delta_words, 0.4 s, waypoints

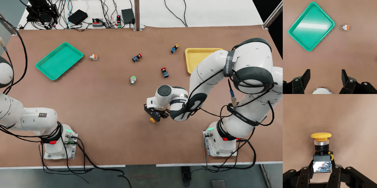R 112 1092 377, -1 100 -2, -71 1 70, 39. L -511 636 752, -2 100 -5, 100 3 10, 69. Camera 1117, -1 90 44, 100 1 0

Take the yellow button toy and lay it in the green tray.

R left 14 up 110 away 41 tipnear 7 cw 25 tipleft 2 close 39 L right 105 down 53 near 12 tipaway 2 cw 1 tipright 15 close 1
